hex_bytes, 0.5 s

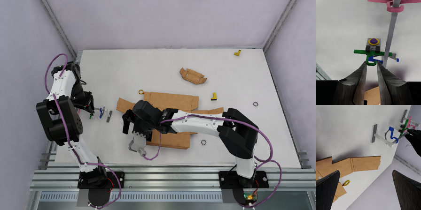R -148 835 399, -69 71 14, -71 -70 4, 85. L -354 854 471, -11 99 -11, 16 13 98, 16. Camera 946, -3 87 50, 100 4 0

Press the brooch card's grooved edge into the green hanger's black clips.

8008008008008008000008048797EE8077FD802FFF
